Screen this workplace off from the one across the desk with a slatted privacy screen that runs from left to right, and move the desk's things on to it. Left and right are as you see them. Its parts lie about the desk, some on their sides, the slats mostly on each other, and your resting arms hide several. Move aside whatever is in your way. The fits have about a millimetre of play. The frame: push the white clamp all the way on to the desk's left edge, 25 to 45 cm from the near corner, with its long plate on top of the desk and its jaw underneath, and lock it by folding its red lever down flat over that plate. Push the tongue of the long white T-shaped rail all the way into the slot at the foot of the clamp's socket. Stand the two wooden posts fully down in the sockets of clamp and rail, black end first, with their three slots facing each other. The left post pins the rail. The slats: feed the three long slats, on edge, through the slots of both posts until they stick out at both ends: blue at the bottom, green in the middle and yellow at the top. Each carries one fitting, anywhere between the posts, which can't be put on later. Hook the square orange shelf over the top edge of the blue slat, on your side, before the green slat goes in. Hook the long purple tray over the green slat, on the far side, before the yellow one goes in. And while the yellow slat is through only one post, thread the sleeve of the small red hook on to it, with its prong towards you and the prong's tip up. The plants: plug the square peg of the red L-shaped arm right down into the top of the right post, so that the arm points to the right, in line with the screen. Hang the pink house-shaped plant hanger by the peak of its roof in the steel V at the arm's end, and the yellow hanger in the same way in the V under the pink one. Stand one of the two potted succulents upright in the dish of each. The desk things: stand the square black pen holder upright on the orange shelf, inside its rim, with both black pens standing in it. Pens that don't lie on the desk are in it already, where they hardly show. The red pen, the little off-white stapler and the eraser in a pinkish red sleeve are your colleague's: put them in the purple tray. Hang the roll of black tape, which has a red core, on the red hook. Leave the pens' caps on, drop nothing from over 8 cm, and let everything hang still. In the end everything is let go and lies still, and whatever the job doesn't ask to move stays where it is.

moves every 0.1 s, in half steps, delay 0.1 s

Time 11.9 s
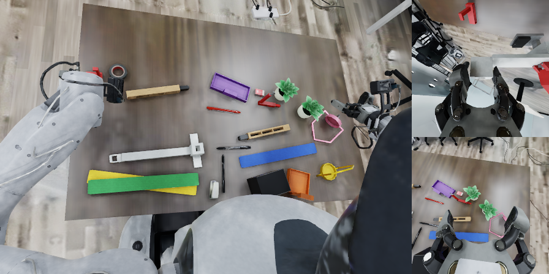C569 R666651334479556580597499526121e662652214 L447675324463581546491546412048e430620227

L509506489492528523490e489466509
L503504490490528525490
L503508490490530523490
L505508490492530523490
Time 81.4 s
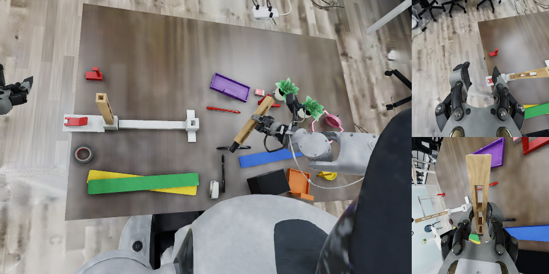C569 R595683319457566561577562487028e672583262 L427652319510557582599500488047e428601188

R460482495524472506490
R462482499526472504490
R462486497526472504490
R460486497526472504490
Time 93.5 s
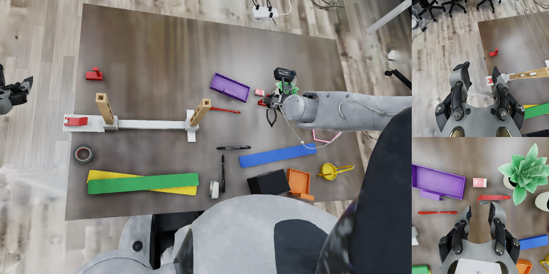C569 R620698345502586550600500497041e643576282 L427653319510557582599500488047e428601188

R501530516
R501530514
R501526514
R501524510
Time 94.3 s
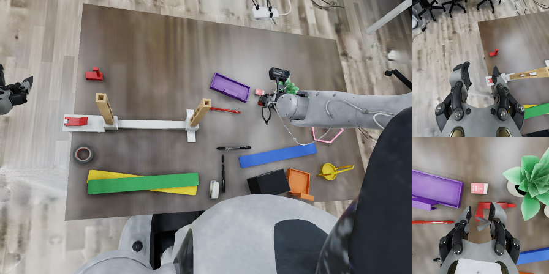C569 R620706349502587549600499497027e641583285 L427653319510557582599500488047e428601188

R500498502500500500473
R500500502500500500489
R502500500500500500489
R502500500500500500489
R502484500
R502470500
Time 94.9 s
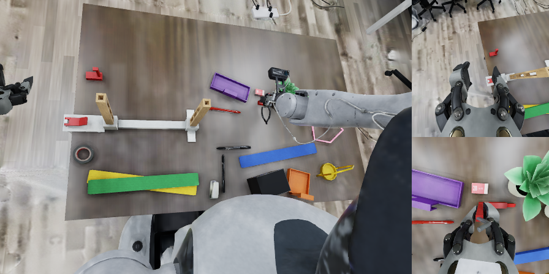C569 R620705349502587549600500497011e641581285 L427653319510557582599500488047e428601188

R502450502
R504438502
R504458502e521474485
R504484504e517494491
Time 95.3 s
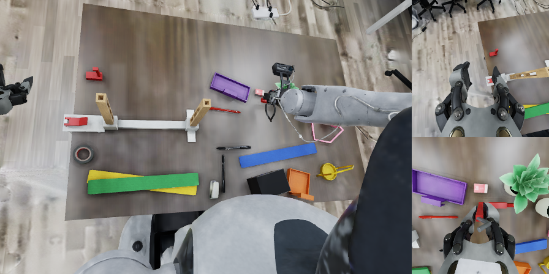C569 R620696350502587549600499498011e642576283 L427653319510557582599500488047e428601188

R502500498
hold
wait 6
R477466488501500516490
R454432477500500530490
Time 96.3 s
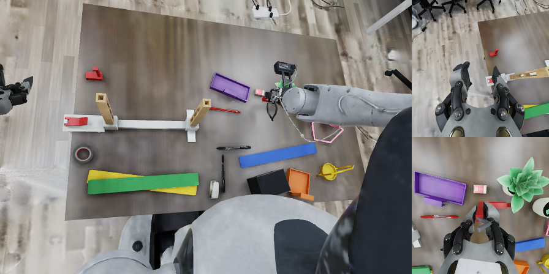C569 R617693347496587549600506498011e647573279 L427653319510557582599500488047e428601188

R444418478501500538490
R444420480503498538490
R446428476501500538490
R444430476501500538490e563498450
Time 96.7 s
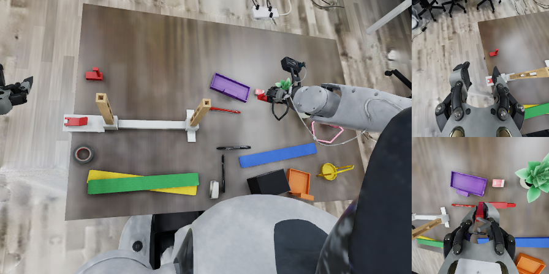C569 R605678342472583549595532499011e657569270 L427653319510557582599500488047e428601188

R442430476501498540490e563508450
R442430474501498540490
R444434476501500538490
R442434474501500540490
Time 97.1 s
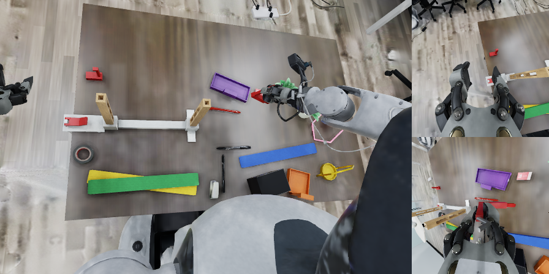C569 R593665337450572548582557500011e667570262 L427653319510557582599500488047e428601188

R444436474501500540490
R444436474501498538490
R444438474501498538490
R444438474501498540490e529534478
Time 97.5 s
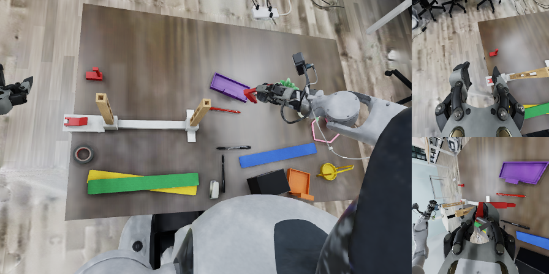C569 R582652332431555548563577502011e673574257 L427653319510557582599500488047e428601188

R444440474499498540490e525534482
R444444472499500538490
R444446472499500538490
R444446470499498538490
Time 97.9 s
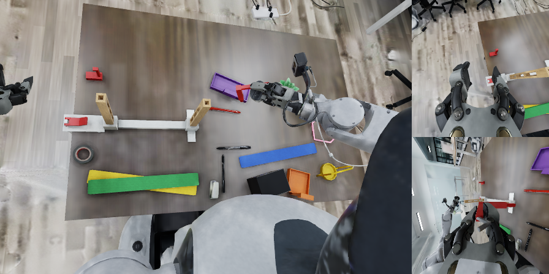C569 R571641327420537547542591502011e676578255 L427653319510557582599500488047e428601188

R444448472499498538490
R444450472499498538490
R444456470499498536490
R442460470499496536490
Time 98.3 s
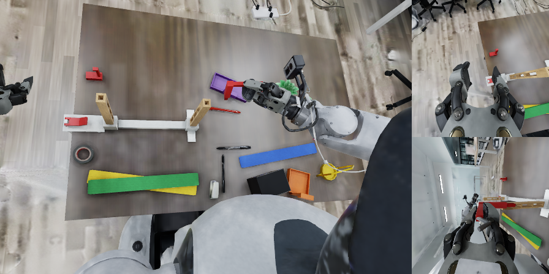C569 R560630322412512546516599503011e675582258 L427653319510557582599500488047e428601188

R460484477498496524490
R479510487497498510490
R490514495498500506490
R490512497
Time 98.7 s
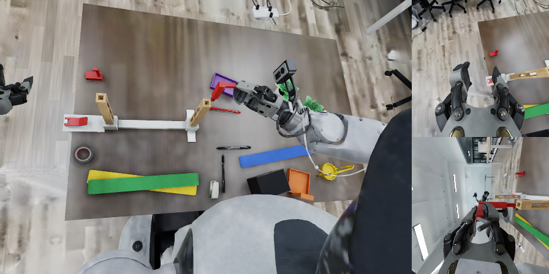C569 R555628318410502545503600503011e672585262 L427653319510557582599500488047e428601188

R490514497498500506490
R492510497
R496508498
hold
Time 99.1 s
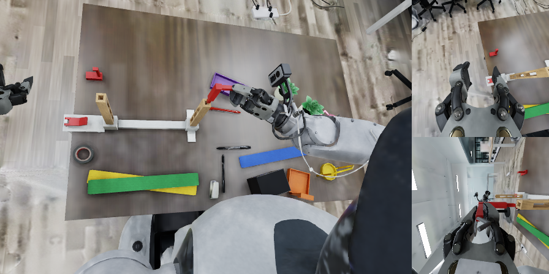C569 R553630318410500544501600502011e671586265 L427653319510557582599500488047e428601188

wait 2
R500508504
R502516504
R502520504
R502520502
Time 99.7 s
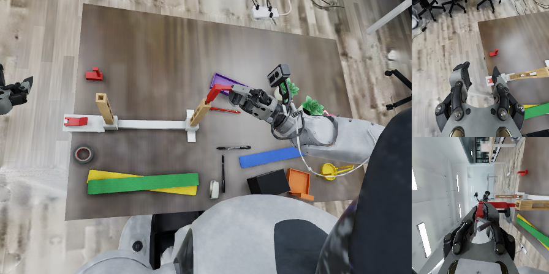C569 R553632318410499544500600502011e670587266 L427653319510557582599500488047e428601188

R500518500
R500518500
R500520500
R502520502
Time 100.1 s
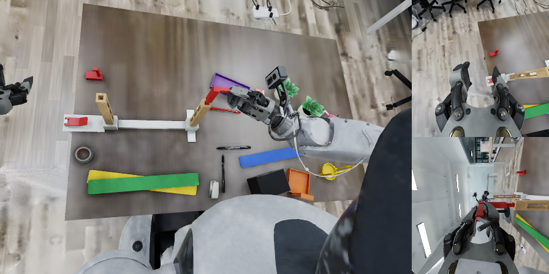C569 R553635318410499544500600502011e669588267 L427653319510557582599500488047e428601188

R502520500
R500514500
R500514500
R500516502
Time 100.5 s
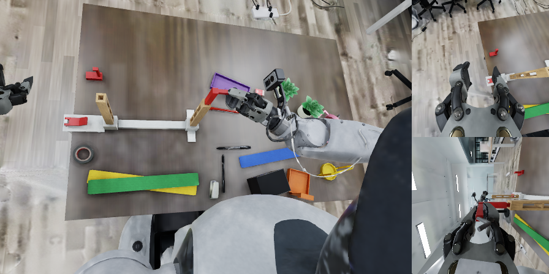C569 R553638318410499544500600502011e668589268 L427653319510557582599500488047e428601188

R502516502
R502512500
R500506500
hold
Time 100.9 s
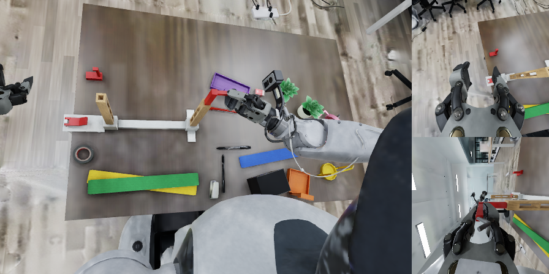C569 R553639318410499544500600502011e668590269 L427653319510557582599500488047e428601188

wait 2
R502502500500502500522
R502502500500502500522
R500502498500500500518
hold
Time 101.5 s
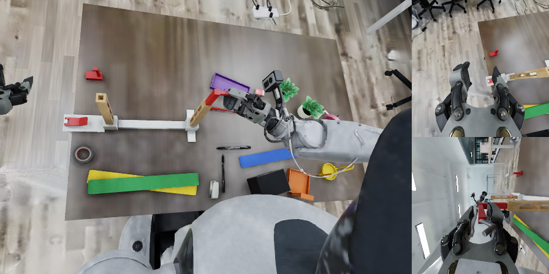C569 R553639318411499545500600502032e668590268 L427653319510557582599500488047e428601188

hold
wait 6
R521500490
R541500479
R558498474
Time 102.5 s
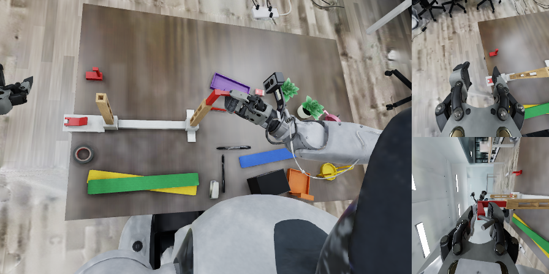C569 R557640316410499544501600502032e671590265 L427653319510557582599500488047e428601188

R566498469
R549498481
R540490471508496497500e539520433
R541486451520488495500e544526413
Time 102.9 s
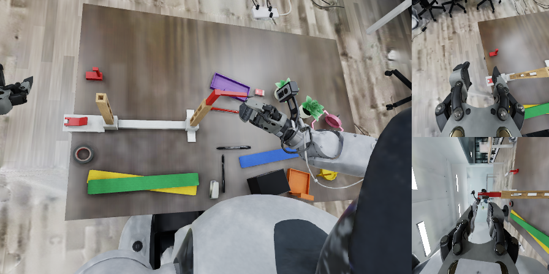C569 R566640309409500542502600505032e679592253 L427653319510557582599500488047e428601188

R534486472514496499500
R522490470518494497500
R516488449527484490500
R520500442529484488540
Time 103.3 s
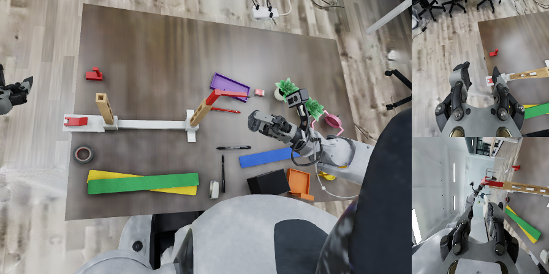C569 R572638298405499532507597524039e685597238 L427653319510557582599500488047e428601188

R518504445529484490540
R516516441527482488540
R514522439527482488521
R508512465516492495509
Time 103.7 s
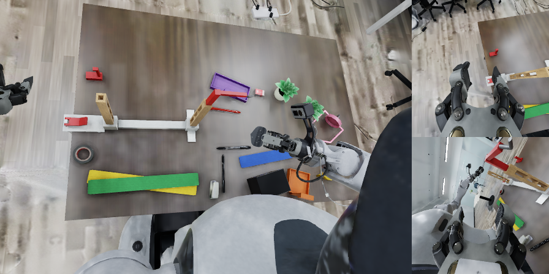C569 R575642286402503519511589543084e687603227 L427653319510557582599500488047e428601188

R506516466516492493500
R506530447523484488500
R505520464516490493500
R506526466513492491500
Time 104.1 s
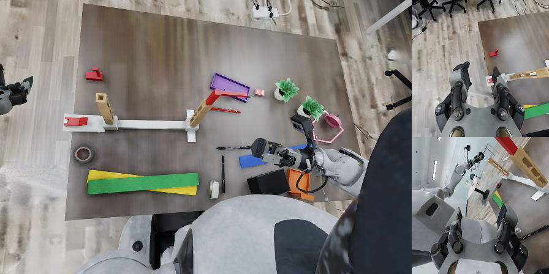C569 R576647278401508511513582556084e687606220 L427653319510557582599500488047e428601188

R505538452521486487500
R503526464515488491500
R501530464513490491500
R501544454521486487500
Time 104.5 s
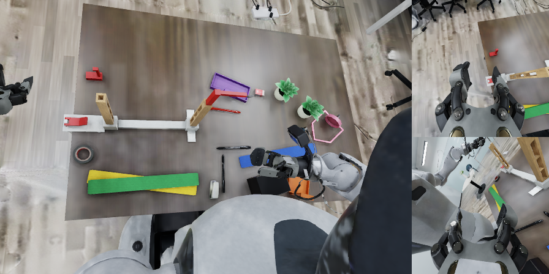C569 R576655269401517503514572568084e687609216 L427653319510557582599500488047e428601188

R499532464515490491500
R500534468513490489500e497514484
R499546460521486485500
R498534470515490491500
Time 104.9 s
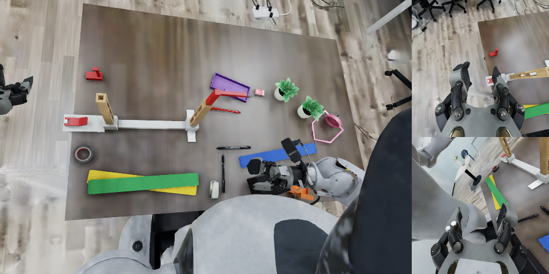C569 R576664262404526497514561578084e687610214 L427653319510557582599500488047e428601188

R496534476515490491500
R498552470521486485500
R498536478515490489500
R497538480515490487500
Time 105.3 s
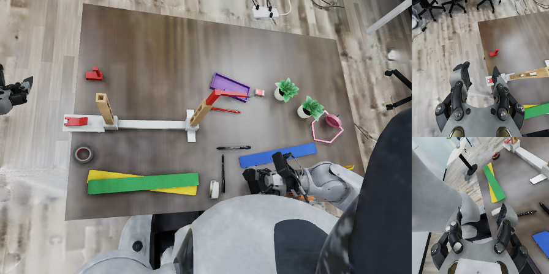C569 R576673256407536493513550586084e686612215 L427653319510557582599500488047e428601188

R494556478523486482500
R495536482515490489500
R495534492517492489500e493528488
R495554488525488482500e486548473
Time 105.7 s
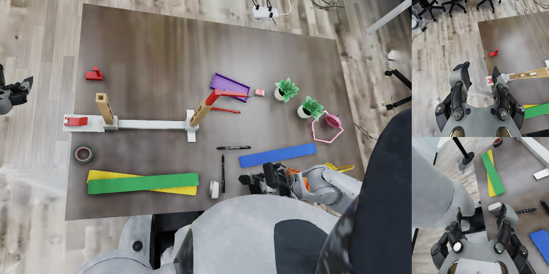C569 R576681253412546491510538592084e685615214 L427653319510557582599500488047e428601188

R488560495527488480500
R484556501527490480500
R485550511527490482500
R485540511523492486500
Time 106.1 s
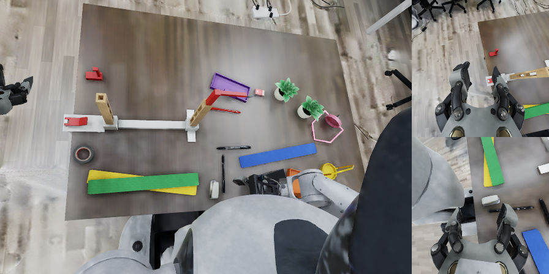C569 R575694251421561493505518598084e682624210 L427653319510557582599500488047e428601188

R487530513519496491500
R489526511513498491500
R493522511510498493500
R493516513510498495500
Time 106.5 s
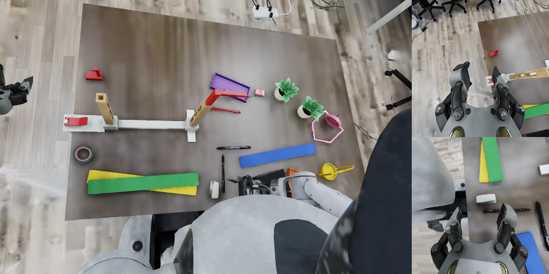C569 R573701253426568498503506600084e678631208 L427653319510557582599500488047e428601188

R495514510508498495500
R495512508506500496500
R495512508506500496500
R495512508506498496500
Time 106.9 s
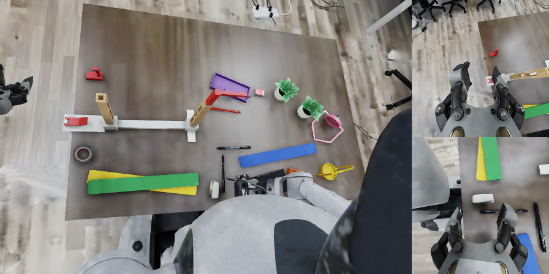C569 R573704254429570500502502600084e677634208 L427653319510557582599500488047e428601188

R495512508506498496500
R496506506
R498500502
R498500502
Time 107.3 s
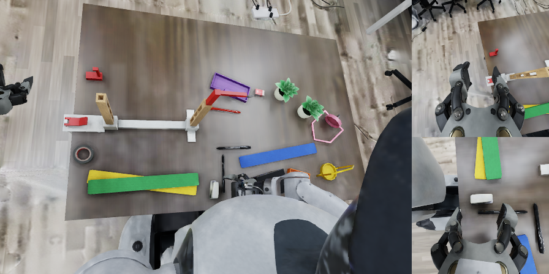C569 R572705255430571501501499600084e675636208 L427653319510557582599500488047e428601188

hold
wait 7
R486514501502490500500
R470528502502480500500
R464530504500486502500
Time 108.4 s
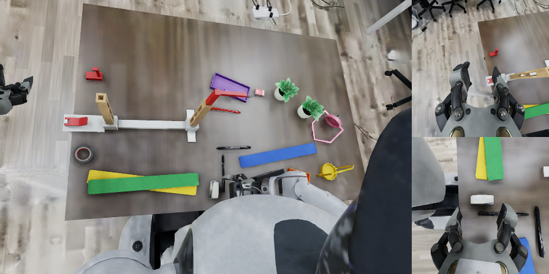C569 R570708255431572496493499600084e673639208 L427653319510557582599500488047e428601188

R466524506
R478516500e491514519
R488508499e502502522
R498502500500496500460
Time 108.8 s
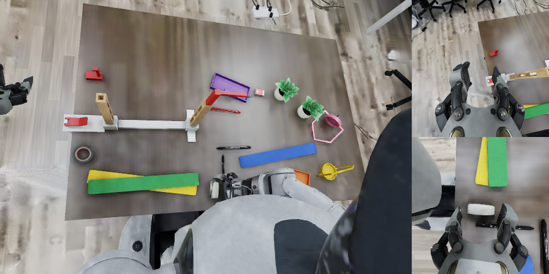C569 R565712255430571495492499600084e669645211 L427653319510557582599500488047e428601188

R500500500500498500460
R500498500500500500460
R500500498500500500460
R500500498500500500460
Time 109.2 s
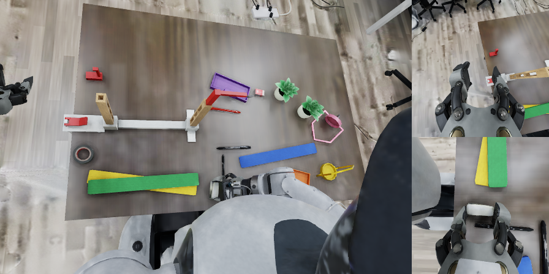C569 R565712256430571495491498600059e669645212 L427653319510557582599500488047e428601188

R500500498500500500460
R502486498
R502472498
R500450498
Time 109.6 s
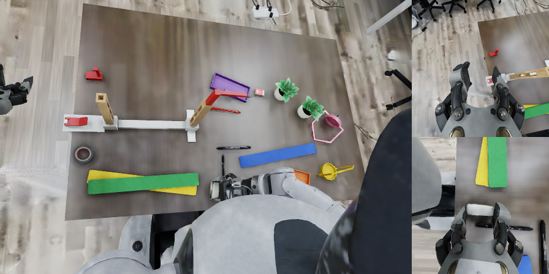C569 R565710255430571495491499600059e670644212 L427653319510557582599500488047e428601188

R500438500
R500460500
R502486500
Re507494508
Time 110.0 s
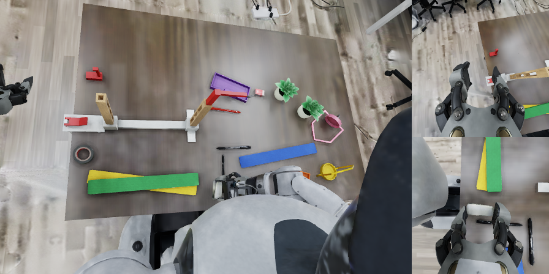C569 R565702255430571495491498600059e672642213 L427653319510557582599500488047e428601188

hold
hold
hold
hold
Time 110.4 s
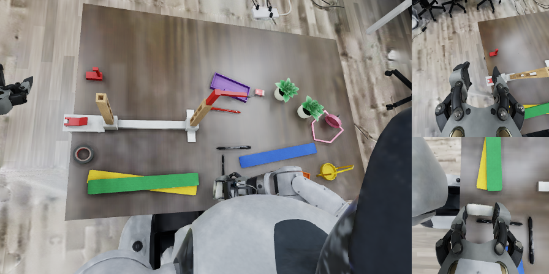C569 R565702255430571495491498600059e673640214 L427653319510557582599500488047e428601188

hold
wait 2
R524476530502510498490
R550450563504520494490
R555460574505524492490
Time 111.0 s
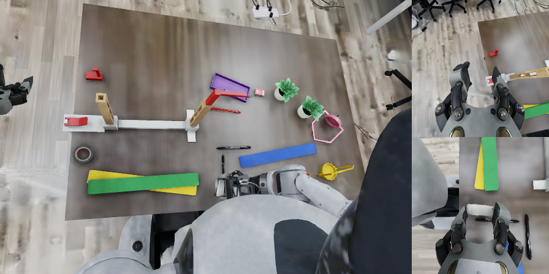C569 R570696263431572502501498600059e676637215 L427653319510557582599500488047e428601188

R543478569506522494490
R537486564504522494490
R525490544502516496490
R523492545502516496490
